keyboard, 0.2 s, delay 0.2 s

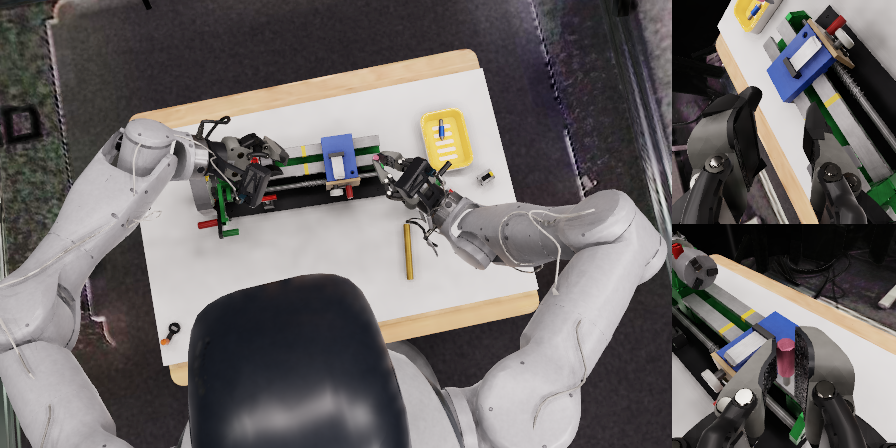R 84 1198 302, -78 11 62, 62 1 78, 11. L -101 1148 284, 84 53 8, -32 62 -71, 24. Camera 1361, 0 99 15, 100 0 0

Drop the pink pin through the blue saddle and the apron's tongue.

R> a11 f2 s3 i2 q1 j1 x11
